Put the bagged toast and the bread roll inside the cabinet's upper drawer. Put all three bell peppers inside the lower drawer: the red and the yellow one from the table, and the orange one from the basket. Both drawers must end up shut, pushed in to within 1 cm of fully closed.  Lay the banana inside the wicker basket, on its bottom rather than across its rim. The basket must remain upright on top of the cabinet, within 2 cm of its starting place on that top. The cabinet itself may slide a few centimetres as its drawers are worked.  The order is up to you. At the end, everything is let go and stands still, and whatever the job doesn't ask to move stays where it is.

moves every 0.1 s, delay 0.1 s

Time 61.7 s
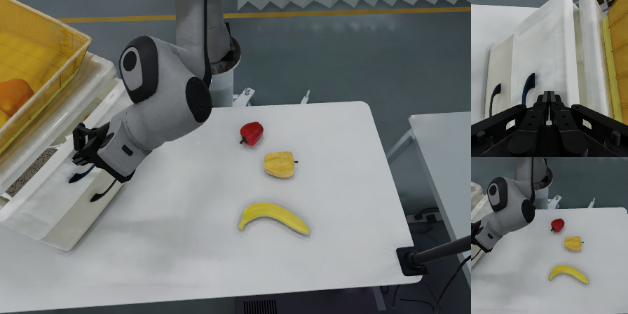C562 R416645326418557498445423533002e476560437

R491505512502497498499
R495505510502497498499
R497505509502497498499
R497505508502498498499
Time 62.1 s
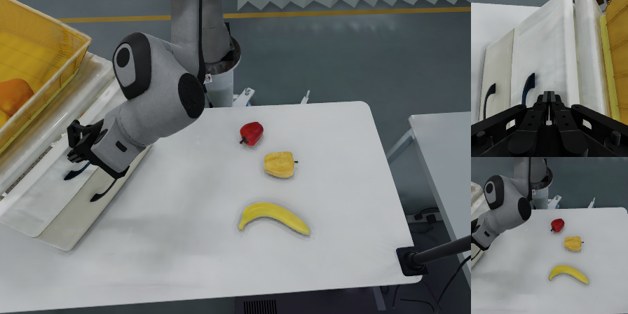C562 R414645328418558497445423532002e475559438

R497505508502498499499
R498505507
R499505506
R498504506
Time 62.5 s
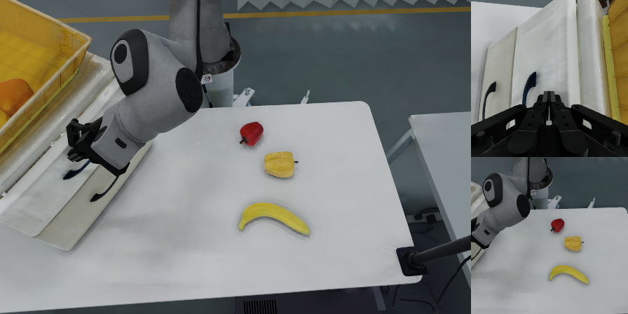C562 R413645329419559495443424530002e475559440

R498504504
R498503503
R498503503
R498503503
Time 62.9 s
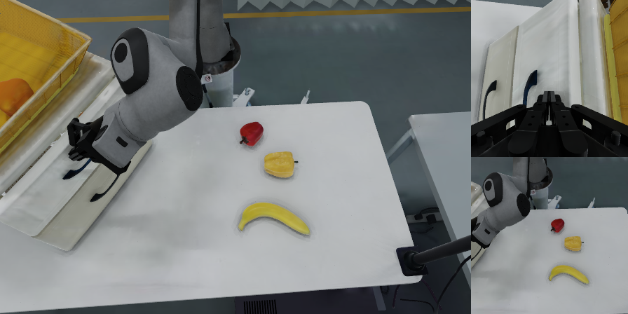C562 R413646329419559495443424529002e475558440

R498503503
R498502503
R498502502
R498502502
R498502502
R498502502
R498502502
R498502502
R498502502
R498502502
R498502502
R505503498
R513503494
R526513490500502500529
R539521485500502499529
R549539483498501498526
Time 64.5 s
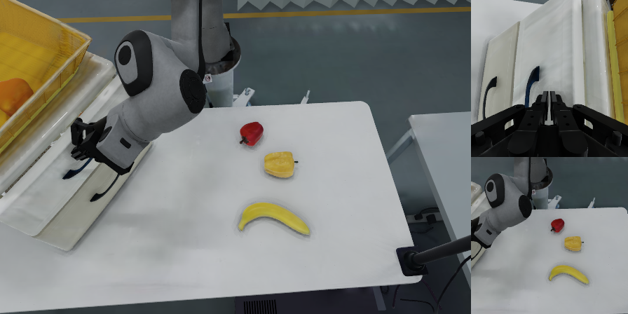C562 R415648330419558497443422528009e475559439

R553553483497501497517
R545562489496501496508
R535565495495502495500
R523558497494501495500
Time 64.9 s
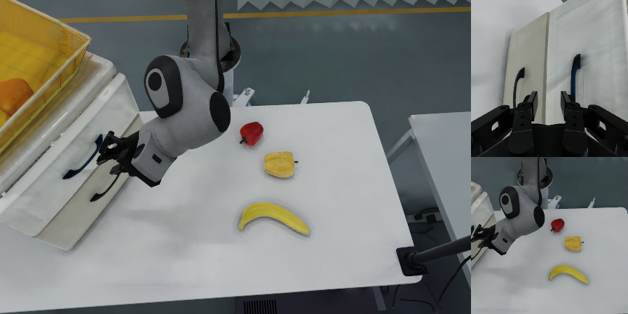C562 R426663331420559498442423528031e478562434

R515550497494500495500
R511535493494499496500
R508524490494499497500
R508512485494498497500
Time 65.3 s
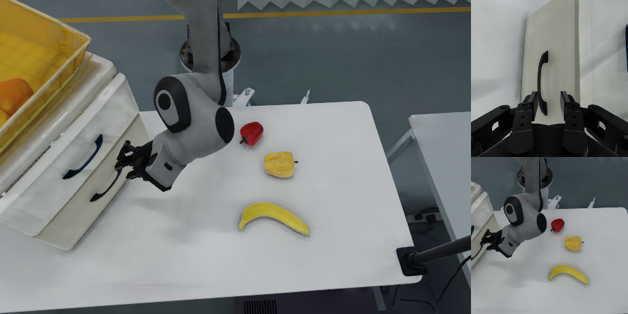C562 R429679335421562499441425529030e479566430

R508504483494498498500
R509500481494498498500
R510499481494498498500
R510499481495498498500
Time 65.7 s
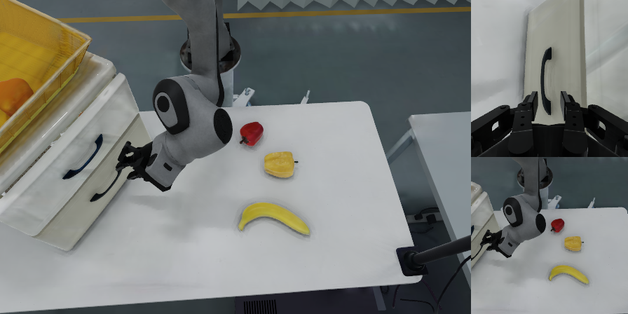C562 R428681336422563499440426530030e479566429

R510499481495498499500
R508498483496498499500
R506499486497499500500
R503500491
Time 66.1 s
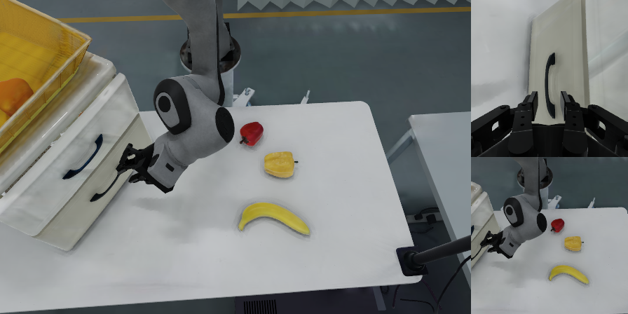C562 R430680333423563496439428532030e479566429

R501502495
R499503498
R498502500
hold
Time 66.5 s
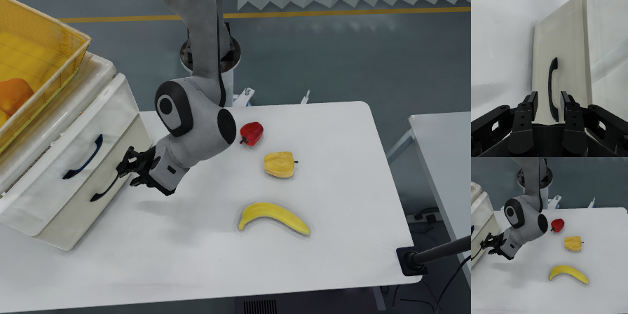C562 R431681331423563495439428532030e479567428

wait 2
R501498501
R501498501
R501498501
R500498501
R500499502
R500499502
R492505503500500500490
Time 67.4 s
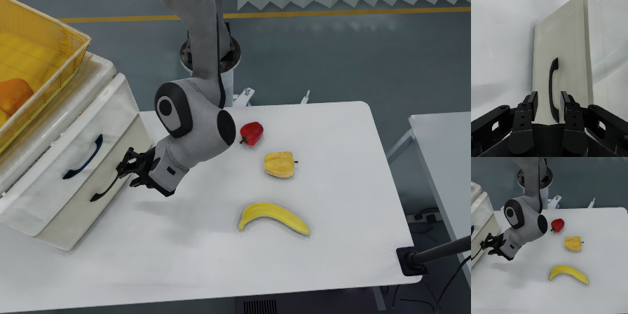C562 R431681331423563495439428532030e479567428

R485511504500500500490
R478517505500500500493
R475523505
R478524503
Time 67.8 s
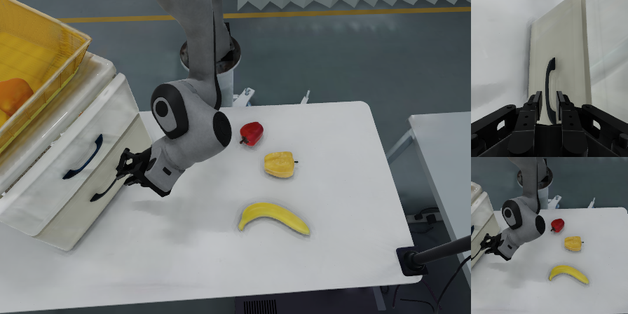C562 R427682332422562495440427532020e478568427

R481523502
R485520500
R486517498
R487516497
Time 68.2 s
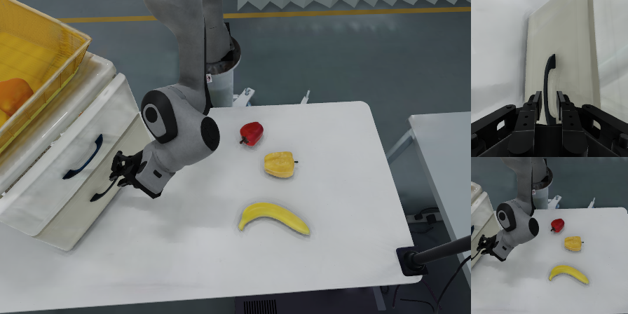C562 R421688333422562496440427532020e476570424

R486515496
R490512495
R493509495
R497506494
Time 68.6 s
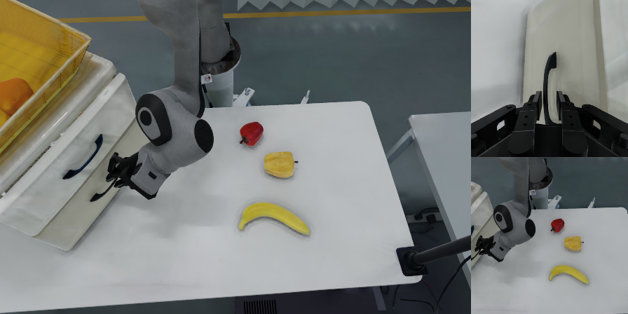C562 R418691334422563496440427532020e475572423

R498504494
R499504495
R499504495
R498504497
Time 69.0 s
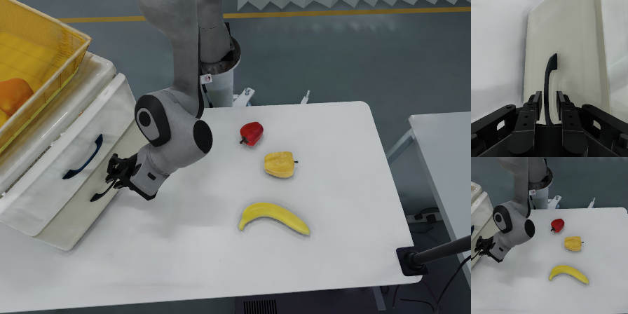C562 R417691333422563496439427532020e475572423

R498503498
R499502499500500500480
R500500499500500500480
R501499499500500500483
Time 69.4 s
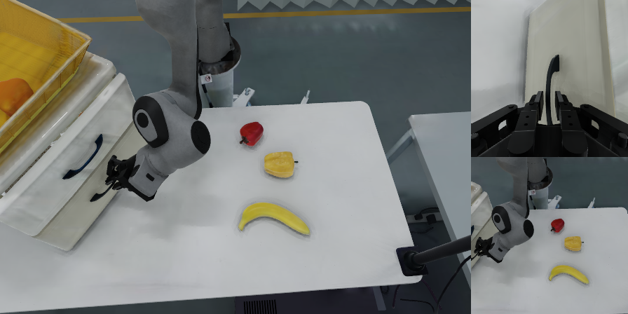C562 R417692332423563495439428532013e475573422

R501498500500500500492
R501498500500500500492
R501498500500500500492
R501498500
R501498500
R501498500
R501498500
R501496500
R501494500
R501494500
R501494500
R501494500
R501494500
R501494500
R501494500
R501494500
R501494500
R501494500
R501494500
R500494500
R500494500
R500494500
R500494500
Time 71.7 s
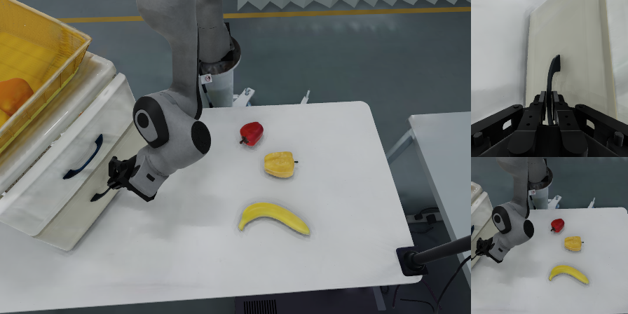C562 R417692332423564495438428532008e475573422

R499495500
R499496500
R498497501
R498498501
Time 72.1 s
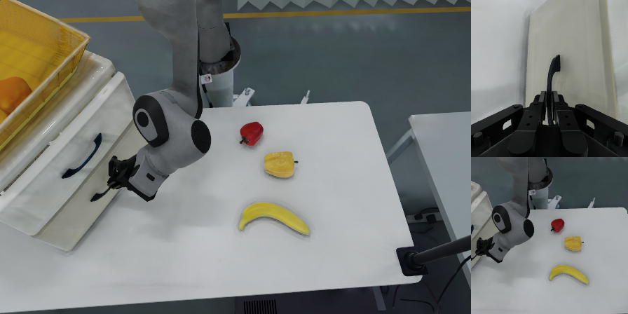C562 R417692332423564495438429533008e475572423

R498498501
hold
R503499498
R507498496
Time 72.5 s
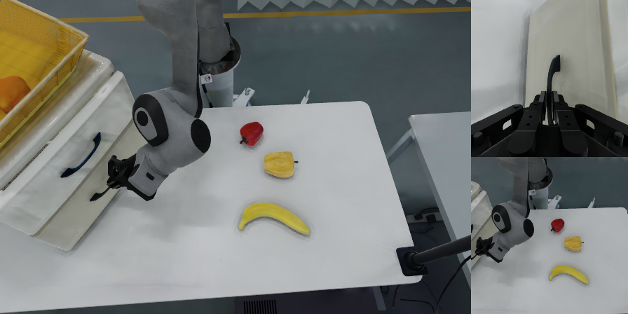C562 R417691332423564495438429532008e475572423

R511498494
R514497492
R519498489
R523498486
R526499483
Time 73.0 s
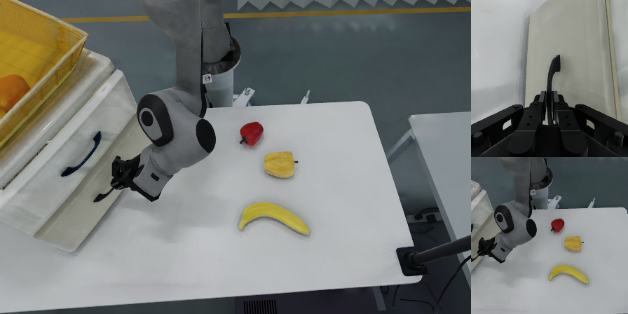C562 R421690331423564494438429532008e476572423

R527500482
R527502481
R526504480
R526507479
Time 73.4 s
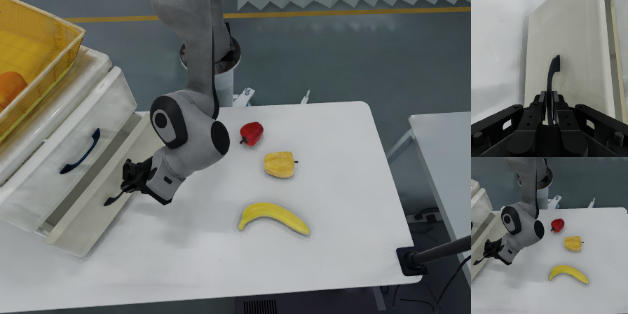C562 R429688328424564493437429532008e479572423

R527509478
R528511478
R528512477
R528513477
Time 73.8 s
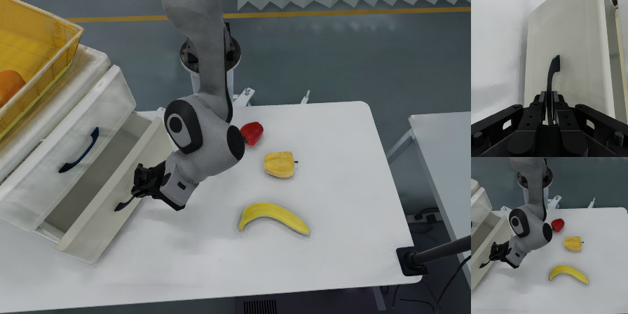C562 R437687324424564493437429532008e481574422

R528513477
R528514477
R528514477
R528514477
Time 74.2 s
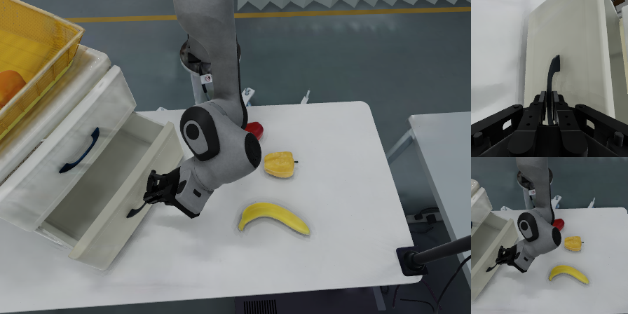C562 R446687319423564493438429532008e484576420

R528515476
R528515476
R528516476
R528516476
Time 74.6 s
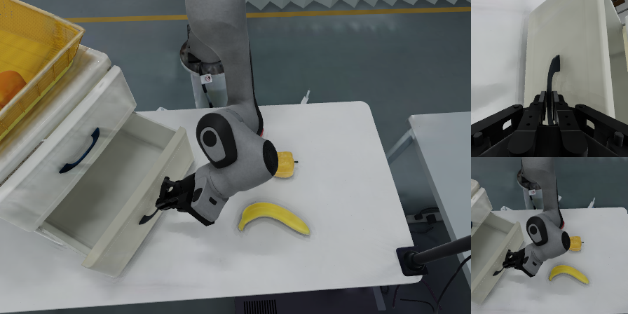C562 R454687315423564493438428532008e487580417

R527516477
R520517481
R517517482
R515518483
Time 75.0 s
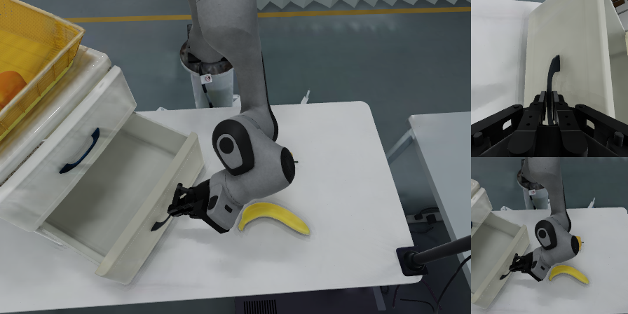C562 R462687311423564493438428532008e490583415

R514518484
R513519485
R512519486
R511519487
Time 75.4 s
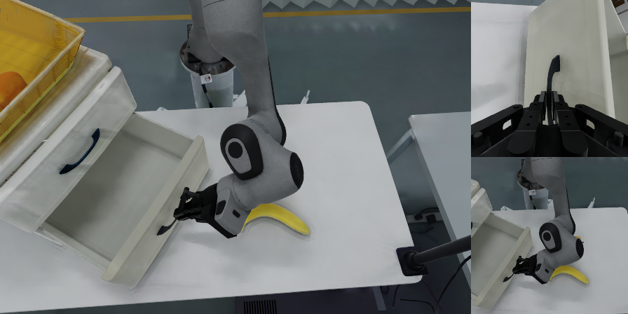C562 R465687309423564494438428532008e492586414

R510519488
R510520488
R509520489
R506519490
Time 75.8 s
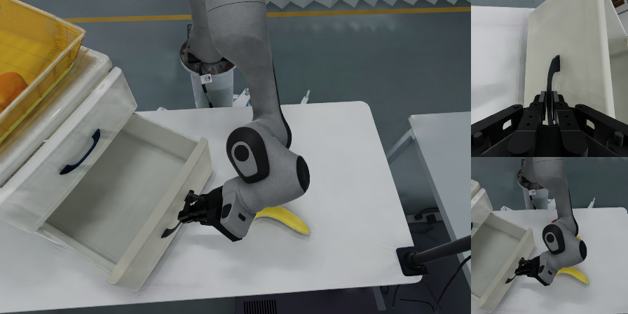C562 R468687307423563494438428532008e493588413

R504519491
R502519493
R501518493
R501518494501501500516
